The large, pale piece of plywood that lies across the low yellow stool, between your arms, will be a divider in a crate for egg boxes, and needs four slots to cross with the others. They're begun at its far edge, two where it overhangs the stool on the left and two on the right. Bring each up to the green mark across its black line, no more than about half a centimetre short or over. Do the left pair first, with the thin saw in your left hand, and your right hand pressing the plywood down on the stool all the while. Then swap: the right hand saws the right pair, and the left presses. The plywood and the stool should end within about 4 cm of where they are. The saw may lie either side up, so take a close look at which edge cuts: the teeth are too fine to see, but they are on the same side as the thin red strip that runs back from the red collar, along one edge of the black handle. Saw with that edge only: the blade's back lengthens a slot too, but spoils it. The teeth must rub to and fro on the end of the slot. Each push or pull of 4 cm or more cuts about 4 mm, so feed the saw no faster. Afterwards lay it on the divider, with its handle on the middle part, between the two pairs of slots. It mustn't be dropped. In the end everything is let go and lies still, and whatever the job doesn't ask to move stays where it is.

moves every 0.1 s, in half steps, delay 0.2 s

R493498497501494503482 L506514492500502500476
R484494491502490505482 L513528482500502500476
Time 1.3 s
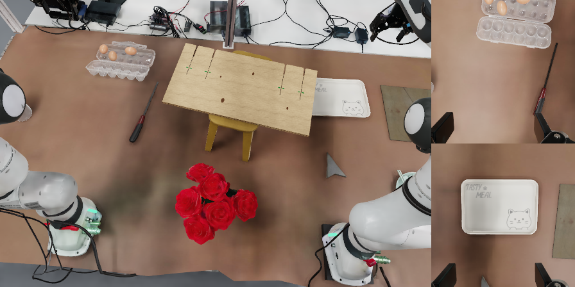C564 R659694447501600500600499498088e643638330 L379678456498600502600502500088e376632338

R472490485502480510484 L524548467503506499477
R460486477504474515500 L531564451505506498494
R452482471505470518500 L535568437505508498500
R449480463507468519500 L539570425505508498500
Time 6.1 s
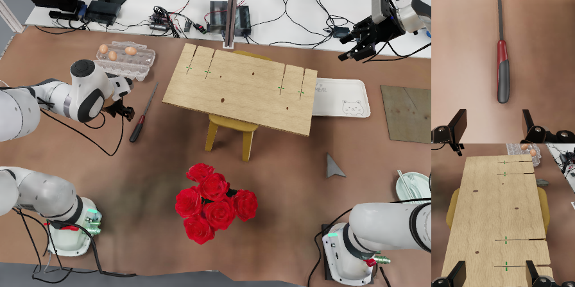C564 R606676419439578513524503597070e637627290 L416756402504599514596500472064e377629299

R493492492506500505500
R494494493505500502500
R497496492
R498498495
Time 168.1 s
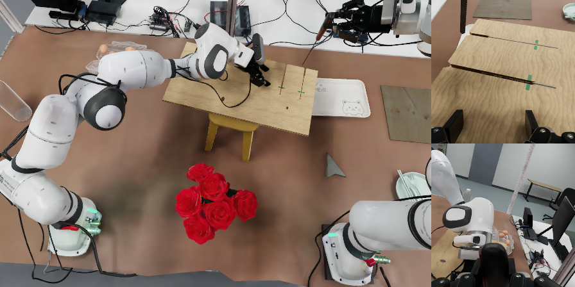C564 R589657430410531529519466592032e636627293 L563737439574567501500501400071e424675367

R423480511513510506490 L498528504
R434478514510510507490 L498528504
R449472514510510507490 L498528504
R462468516512510508490 L498528504
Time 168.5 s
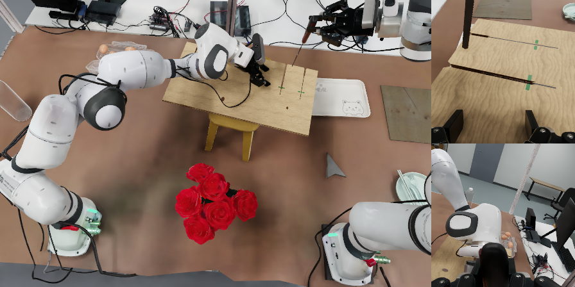C564 R575658427410533529518466592032e634627288 L563737439574567501500501400071e424675367

R473466516512510508490 L498528504
R481466518512512508490 L498528504
R487470518512512508490 L498528504
R492472518512510508490 L498528504
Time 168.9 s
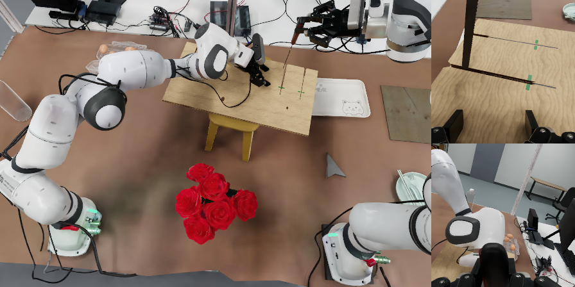C564 R568658427410533529518467593032e633627288 L563737439574567501500501400071e424675367

R493474516512510508490 L498528504
R494476517512510508490 L498528504
R492476518512510508490 L498528504
R496474518512510508490 L498528504
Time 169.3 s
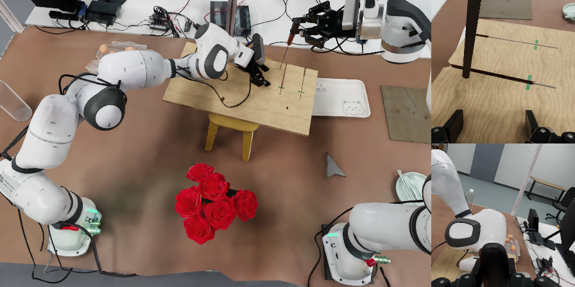C564 R565659426410533529518467593032e633627288 L563737439574567501500501400071e424675367

R500472520512510508490 L498528504
R506470520512510508490 L498528504
R508468521512510508490 L498528504
R510468522515510507490 L498528504
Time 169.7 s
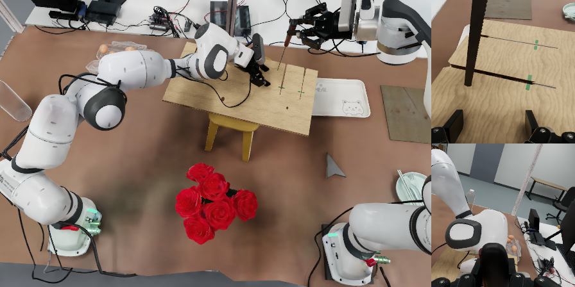C564 R563660426410533529518467593032e632627288 L563737439574567501500501400071e424675367

R510468522515510507490 L498528504
R508472517513508506490 L498528504
R507478508510504502490 L498528504
R505486502508502502490 L498528504
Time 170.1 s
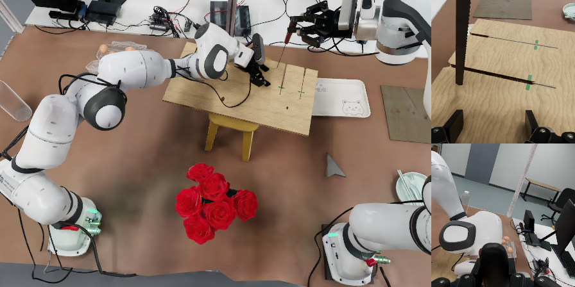C564 R564658429410530533522466591032e632627287 L563737439574567501500501400071e424675367

R504492500 L498528504
L498528504
R501504498 L498528504
R499506497 L498528504
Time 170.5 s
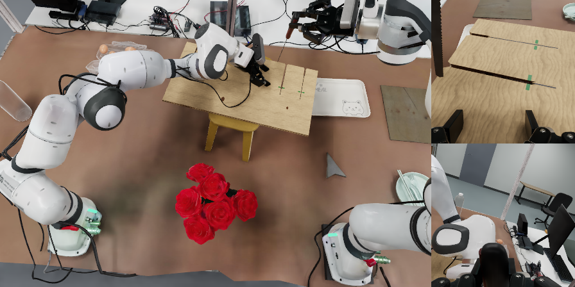C564 R564655429411528535524462590032e633627287 L563737439574567501500501400071e424675367

R499506497 L498528504
R499504497 L498528504
L498528504
L498528504
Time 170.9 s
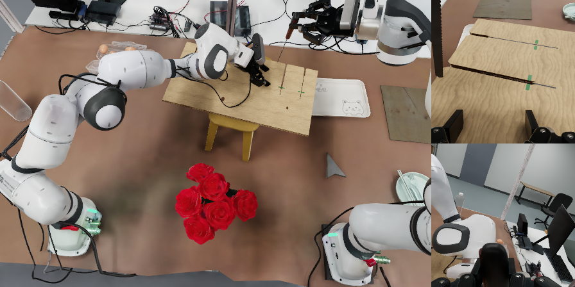C564 R564656429411528535523463590031e633627287 L563737439574567501500501400071e424675367

L498528504
L498528504
L498528504
L498528504
L498528504
R523500504 L498528504
R544502505 L498528504
R572502506 L498528504
R591504504 L498528504
R601506500497496497490 L498528504
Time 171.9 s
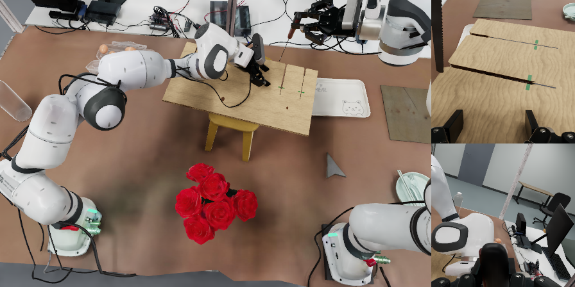C564 R569656430411527537525462589031e633627286 L563737439574567501500501400071e424675367

R577508496498496495490 L498528504
R576512497497496492490 L498528504
R578516498497494492490 L498528504
R584518499496494489490 L498528504
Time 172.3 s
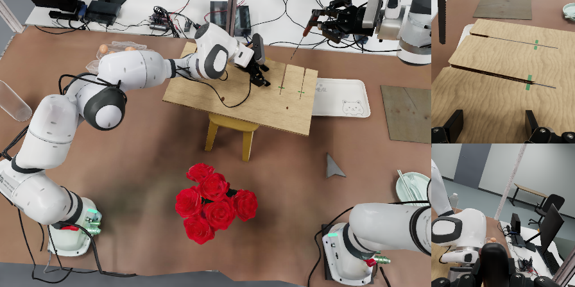C564 R581655432411525538528463589031e635627287 L563737439574567501500501400071e424675367

R582522522495494491490 L498528504
R574528545493494492490 L498528504
R553544566490494493490 L498528504
R538562581485492495490 L498528504
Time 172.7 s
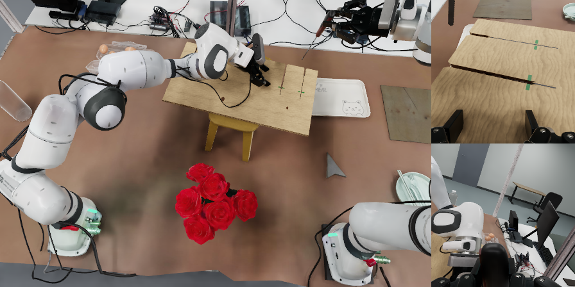C564 R593655432412526539528463588031e636627289 L563737439574567501500501400071e424675367

R523564574485490495490 L498528504
R521572574484490497490 L498528504
R522576572482490496490 L498528504
R524570564484490497490 L498528504
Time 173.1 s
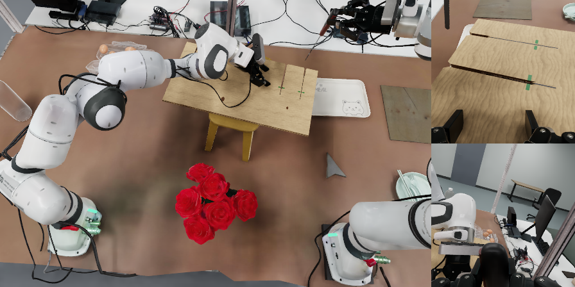C564 R597663443411527538529468590031e638628299 L563737439574567501500501400071e424675367

R523576561481490498490 L498528504
R524584559478490499490 L498528504
R523586555478490499490 L498528504
R522592552477492498490 L498528504
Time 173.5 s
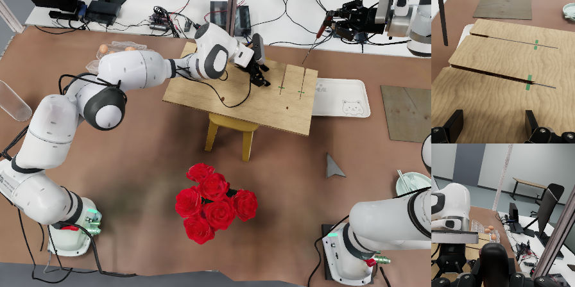C564 R599673450411528536529474592031e640630310 L563737439574567501500501400071e424675367

R522596552476492500490 L498528504
R520594547476492500490 L498528504
R517570534478492499490 L498528504
R516564527480490500490 L498528504
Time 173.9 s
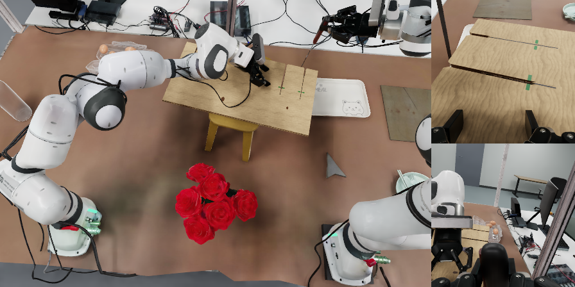C564 R600685457410529534529481594031e642633319 L563737439574567501500501400071e424675367

R515558520480490500490 L498528504
R513556515480492500490 L498528504
R514556513480492500490 L498528504
R511546509483492499490 L498528504
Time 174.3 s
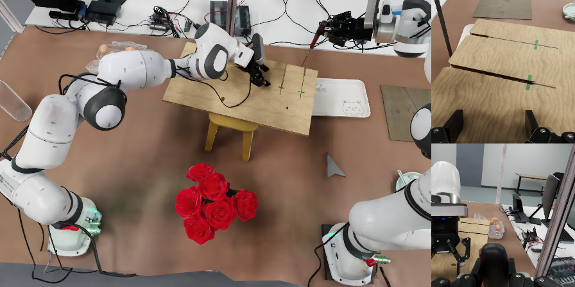C564 R601692460410529532529485595031e643636325 L563737439574567501500501400071e424675367

R509536500486492498490 L498528504
R508528493486492498490 L498528504
R507524485487492499490 L498528504
R505526480487492499490 L498528504
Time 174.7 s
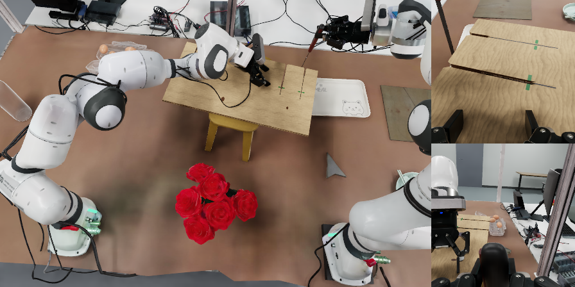C564 R601696461410529531529488595031e643637327 L563737439574567501500501400071e424675367

R505526480487492499490 L498528504
R505524476488492497490 L498528504
R504522473488492497490 L498528504
R503518475490492498490 L498528504
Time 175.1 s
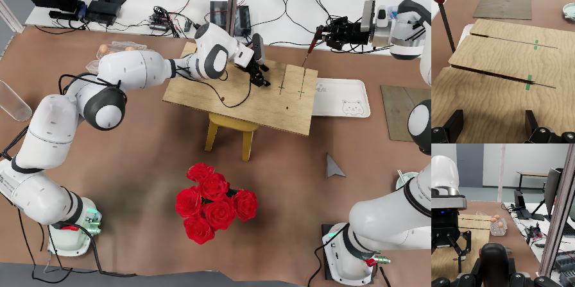C564 R601697460409529531529489595031e643637328 L563737439574567501500501400071e424675367

R505516476490492498490 L498528504
R504514477490492498490 L498528504
R506514478491492496490 L498528504
R506514478491494496490 L498528504
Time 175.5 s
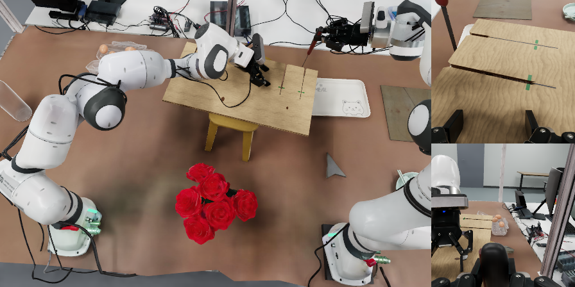C564 R600698459409529530528490595031e644637328 L563737439574567501500501400071e424675367

R505514480491494496490 L498528504
R506510483492494498490 L498528504
R505506489494496499490 L498528504
R502502495 L498528504
L498528504
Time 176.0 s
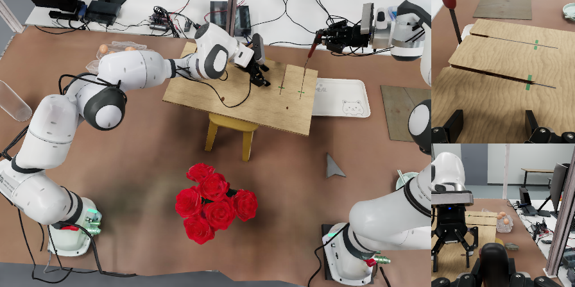C564 R601699457409531527526493596031e644637327 L563737439574567501500501400071e424675367

L498528504
R497498503 L498528504
R498500504 L498528504
R500500504 L498528504
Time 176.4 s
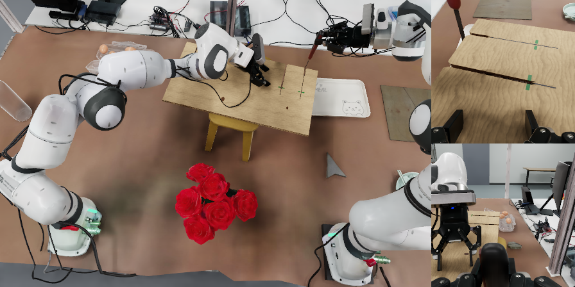C564 R601699456409531526525494597031e644637327 L563737439574567501500501400071e424675367

R502500505 L498528504
R502500505 L498528504
R502500505 L498528504
R502500505 L498528504
R501490498503500499490 L498528504
R498480490505500498490 L498528504
R495470482505500498490 L498528504
R494464475508500497490 L498528504
R493464468508500497490 L498528504
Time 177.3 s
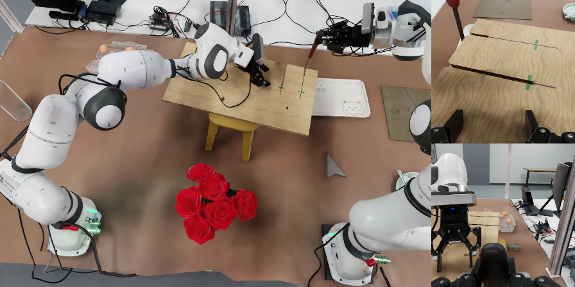C564 R601697456409531526525493596031e644637326 L563737439574567501500501400071e424675367

R490466460508500497490 L498528504
R489470457506500496490 L498528504
R487472457508502497490 L498528504
R486474458507502499490 L498528504
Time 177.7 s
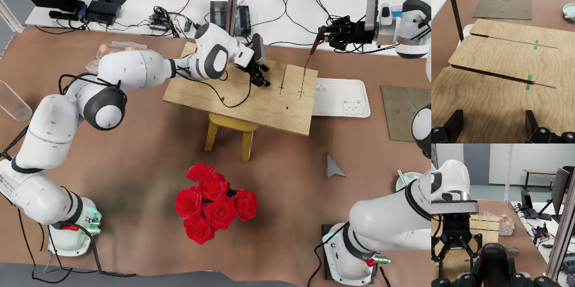C564 R600691454409531527525489596031e643635322 L563737439574567501500501400071e424675367

R485474460507502499490 L498528504
R485474465505502498490 L498528504
R485472469 L498528504
R489482475 L498528504
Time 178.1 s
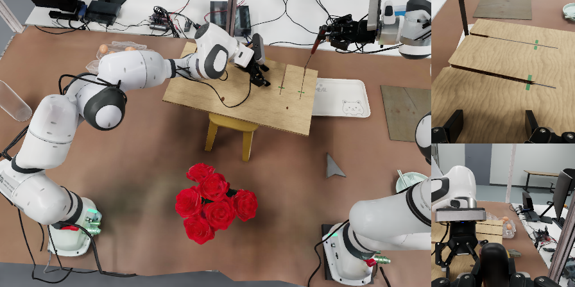C564 R599686449409531527524487596031e642633317 L563737439574567501500501400071e424675367

R492492483 L498528504
R494502489 L498528504
R495506491 L498528504
R494506493 L498528504
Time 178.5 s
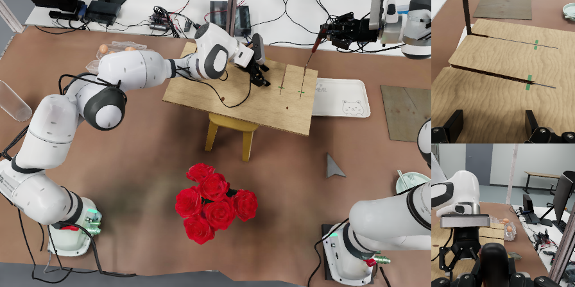C564 R598683447409531528524485596031e641631314 L563737439574567501500501400071e424675367

R496506494 L498528504
R496504494 L498528504
R495500496 L498528504
R497498497 L498528504
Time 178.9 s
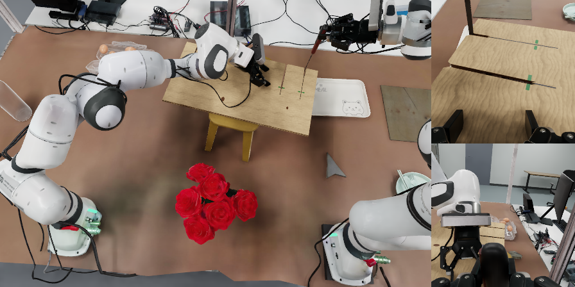C564 R598684447409532528525486596031e641631314 L563737439574567501500501400071e424675367

R498496499 L498528504
R499496502 L498528504
R500498504 L498528504
R500498504 L498528504
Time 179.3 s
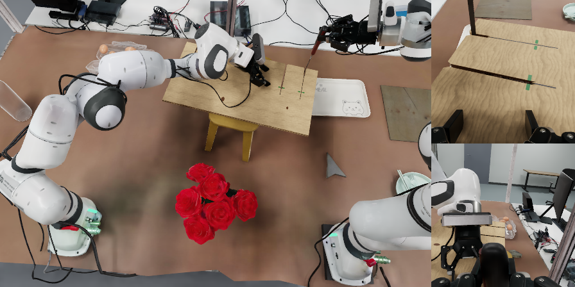C564 R597684446410532528525485596031e641631312 L563737439574567501500501400071e424675367

R500498504 L498528504
R500498504 L498528504
R500498504 L498528504
R500498504 L498528504
R500498504 L498528504
L498528504
L498528504
L498528504
